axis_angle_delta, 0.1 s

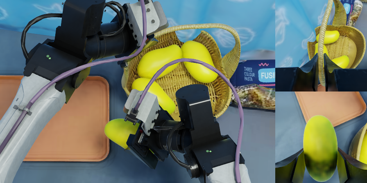R 280 16 126, 15 83 -54, 96 -25 -12, 55. L 448 4 255, 49 -77 -42, -87 -48 -14, 9. Camera 58 -21 1047, 33 5 -94, 14 -99 0

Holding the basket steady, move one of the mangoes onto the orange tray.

right position: -1.3 3.3 1.0; rotation: 0.37 -0.67 0.64 2.1; gripper: 1.4
left position: 0.0 0.0 0.0; gripper: 0.0
